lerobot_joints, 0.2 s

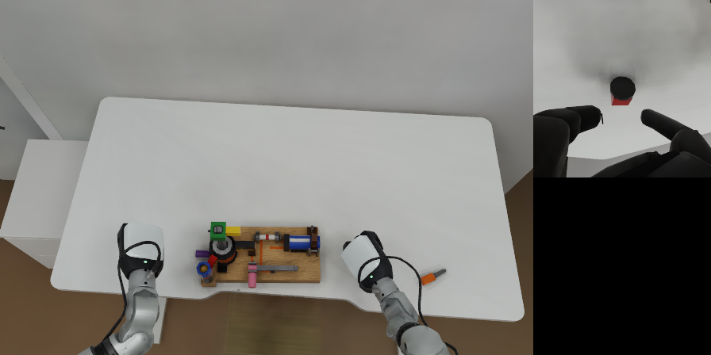R joints -35 -68 97 13 -39 26 -38, 360 -277 64, 53 -28 -80, 60 79 12, 38, tips -11 84 193, -12 140 197, -17 98 120, -37 101 116, -58 103 121. L joints -10 78 -33 -42 67 44 -51, 336 249 169, 34 37 -86, 94 -18 30, 33, tips -6 80 199, -5 128 203, 5 92 124, 26 97 121, 46 101 126. Camera -3 -30 1193, 45 0 -89, 0 -100 0
{"right_j1.pos": -35.0, "right_j2.pos": -68.5, "right_j3.pos": 97.4, "right_j4.pos": 13.0, "right_j5.pos": -38.8, "right_j6.pos": 26.1, "right_j7.pos": -37.7, "right_grip.pos": 40, "right_thumb_x.pos": -10.7, "right_thumb_y.pos": 84.1, "right_thumb_z.pos": 193.3, "right_index_x.pos": -12.4, "right_index_y.pos": 139.9, "right_index_z.pos": 196.8, "right_middle_x.pos": -16.9, "right_middle_y.pos": 97.9, "right_middle_z.pos": 120.2, "right_ring_x.pos": -37.5, "right_ring_y.pos": 100.9, "right_ring_z.pos": 116.2, "right_little_x.pos": -57.9, "right_little_y.pos": 102.8, "right_little_z.pos": 120.6, "left_j1.pos": -10.1, "left_j2.pos": 78.1, "left_j3.pos": -33.2, "left_j4.pos": -42.2, "left_j5.pos": 66.7, "left_j6.pos": 44.3, "left_j7.pos": -51.2, "left_grip.pos": 33, "left_thumb_x.pos": -5.7, "left_thumb_y.pos": 79.5, "left_thumb_z.pos": 198.9, "left_index_x.pos": -4.7, "left_index_y.pos": 127.8, "left_index_z.pos": 203.2, "left_middle_x.pos": 5.2, "left_middle_y.pos": 91.9, "left_middle_z.pos": 124.5, "left_ring_x.pos": 25.5, "left_ring_y.pos": 97.3, "left_ring_z.pos": 121.3, "left_little_x.pos": 45.6, "left_little_y.pos": 100.6, "left_little_z.pos": 125.9}

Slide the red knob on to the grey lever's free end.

{"right_j1.pos": -34.6, "right_j2.pos": -66.2, "right_j3.pos": 97.3, "right_j4.pos": 16.4, "right_j5.pos": -38.6, "right_j6.pos": 26.0, "right_j7.pos": -38.5, "right_grip.pos": 47, "right_thumb_x.pos": -10.7, "right_thumb_y.pos": 84.2, "right_thumb_z.pos": 193.3, "right_index_x.pos": -12.4, "right_index_y.pos": 139.8, "right_index_z.pos": 196.7, "right_middle_x.pos": -16.9, "right_middle_y.pos": 97.9, "right_middle_z.pos": 120.2, "right_ring_x.pos": -37.5, "right_ring_y.pos": 100.9, "right_ring_z.pos": 116.2, "right_little_x.pos": -57.9, "right_little_y.pos": 102.8, "right_little_z.pos": 120.5, "left_j1.pos": -10.1, "left_j2.pos": 78.1, "left_j3.pos": -33.2, "left_j4.pos": -42.2, "left_j5.pos": 66.7, "left_j6.pos": 44.3, "left_j7.pos": -51.2, "left_grip.pos": 38, "left_thumb_x.pos": -5.7, "left_thumb_y.pos": 80.3, "left_thumb_z.pos": 198.6, "left_index_x.pos": -4.7, "left_index_y.pos": 127.2, "left_index_z.pos": 202.9, "left_middle_x.pos": 5.2, "left_middle_y.pos": 91.9, "left_middle_z.pos": 124.4, "left_ring_x.pos": 25.5, "left_ring_y.pos": 97.4, "left_ring_z.pos": 121.2, "left_little_x.pos": 45.5, "left_little_y.pos": 100.6, "left_little_z.pos": 125.9}
